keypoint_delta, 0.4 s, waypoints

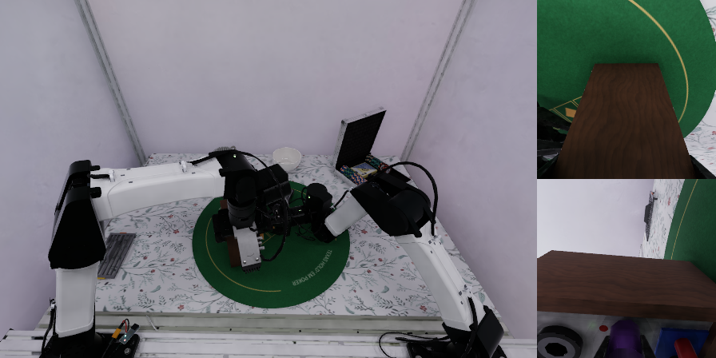R -30 576 475, -96 0 -26, -3 99 10, 21. L -68 520 399, -7 96 26, -97 0 -26, 86. Camera 655, 0 65 76, 100 0 0

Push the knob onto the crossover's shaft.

R500496500498516505502495493 L502503500513500502487500495
